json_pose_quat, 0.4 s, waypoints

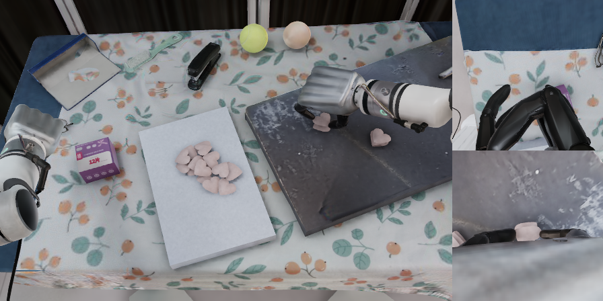R 489 -102 54, -6 3 -100, 47 89 0, 30, tips -13 96 121, -24 123 139, -27 82 85, -45 82 84, -55 84 62. L 371 417 105, -13 11 -99, 99 -2 -13, 50, tips 31 88 123, 48 129 135, 39 81 78, 58 80 75, 65 81 53. Camera 21 16 740, 50 8 -86, 4 -100 -7
{"right": {"position": [0.489, -0.102, 0.054], "rotation": [0.034, -0.240, -0.970, -0.009], "gripper": 0.030, "thumb": [-0.013, 0.096, 0.121], "index": [-0.024, 0.123, 0.139], "middle": [-0.027, 0.082, 0.085], "ring": [-0.045, 0.082, 0.084], "little": [-0.055, 0.084, 0.062]}, "left": {"position": [0.371, 0.417, 0.105], "rotation": [0.086, -0.714, -0.695, 0.008], "gripper": 0.050, "thumb": [0.031, 0.088, 0.123], "index": [0.048, 0.129, 0.135], "middle": [0.039, 0.081, 0.078], "ring": [0.058, 0.080, 0.075], "little": [0.065, 0.081, 0.053]}}

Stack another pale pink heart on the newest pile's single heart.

{"right": {"position": [0.491, -0.105, 0.042], "rotation": [0.034, -0.239, -0.970, -0.009], "gripper": 0.013, "thumb": [-0.013, 0.095, 0.122], "index": [-0.024, 0.124, 0.139]}, "left": {"rotation": [0.086, -0.715, -0.694, 0.008], "gripper": 0.055}}
